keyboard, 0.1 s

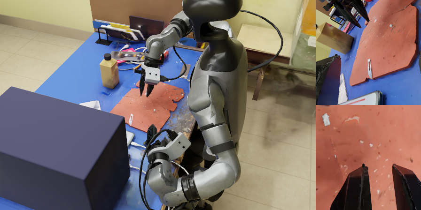R -48 732 849, -22 91 -35, -96 -26 -6, 16. L 2 697 629, -1 14 99, 58 81 -11, 56. Camera 783, 0 68 73, 100 0 0

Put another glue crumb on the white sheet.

R> d17 r2 w5 i2 q6 l1 L> x1
